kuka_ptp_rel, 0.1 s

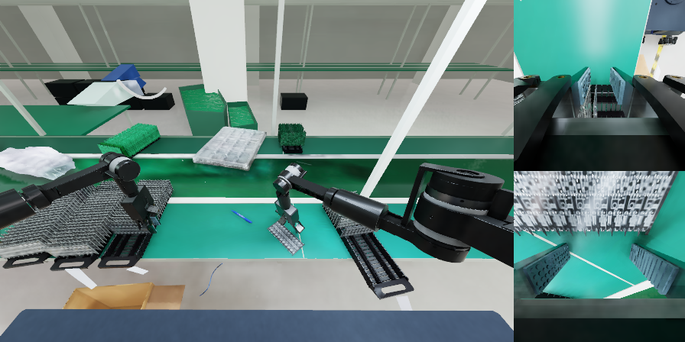R joints -20 105 -23 59 75 -85, 602 -162 4, 20 -24 -95, 78 63 1, 83. L joints 8 35 -84 -86 83 59, 532 439 93, 1 0 -100, -100 -2 -1, 30. Torso joints 270. Base. Camera 107 1 750, 77 0 -63, 0 -100 0

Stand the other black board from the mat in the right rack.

R: PTP_REL {A1 -0.11, A2 -0.12, A3 -0.87, A4 -0.24, A5 0.07, A6 0.03}
R: GRIP(84.4)
L: GRIP(32.6)
